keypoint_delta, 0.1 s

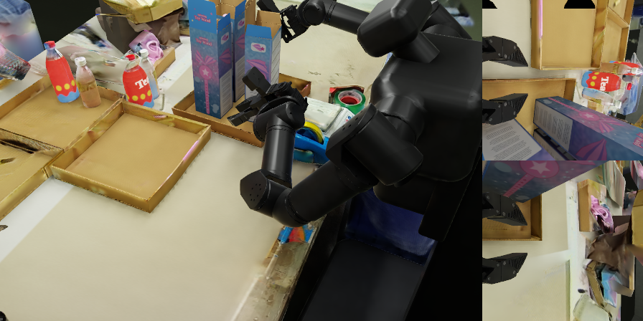R 26 899 1628, -63 68 38, 48 -5 88, 49. L -18 900 1223, -61 65 46, 48 -16 86, 49. Camera 1015, 0 67 75, 100 0 0

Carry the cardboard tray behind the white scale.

R501502499498500496502499504 L500500500503501503499502495
